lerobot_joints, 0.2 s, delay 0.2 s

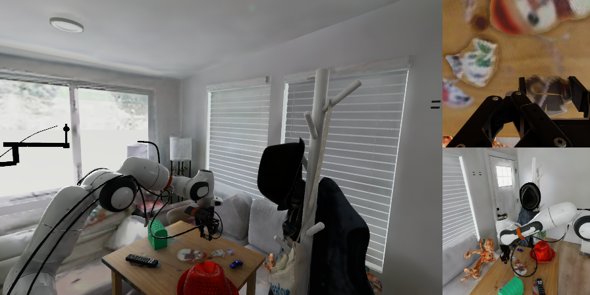R joints -3 25 8 -91 -4 116 -4, 683 30 52, -1 0 -100, -16 99 0, 51. Camera -38 -744 647, 72 69 -12, 69 -72 3
{"j1.pos": -3.3, "j2.pos": 24.7, "j3.pos": 7.8, "j4.pos": -90.8, "j5.pos": -3.7, "j6.pos": 116.3, "j7.pos": -3.7, "grip.pos": 57}

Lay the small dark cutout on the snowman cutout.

{"j1.pos": -2.9, "j2.pos": 18.3, "j3.pos": 8.4, "j4.pos": -99.6, "j5.pos": -3.0, "j6.pos": 118.9, "j7.pos": -2.7, "grip.pos": 54}
